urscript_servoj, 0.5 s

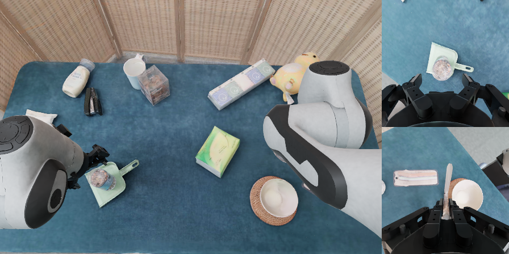R joints 27 6 -31 -131 -11 117 82, 431 -325 153, -34 -20 -92, -79 59 16, 12. L joints 2 -23 1 -163 0 140 -90, 354 271 163, 1 0 -100, 75 -66 1, 84. Camera 246 -8 838, 37 1 -93, 7 -100 1
servoj([0.4781, 0.1082, -0.5403, -2.2906, -0.1989, 2.0409, 1.4383]) # right
rq_move(220) # right
servoj([0.0376, -0.3935, 0.0218, -2.8364, 0.0055, 2.4447, -1.5769]) # left
rq_move(2) # left

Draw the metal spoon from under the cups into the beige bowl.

servoj([0.5324, -0.0216, -0.5078, -2.4773, -0.3281, 1.9121, 1.9199]) # right
rq_move(255) # right
rq_move(1) # left
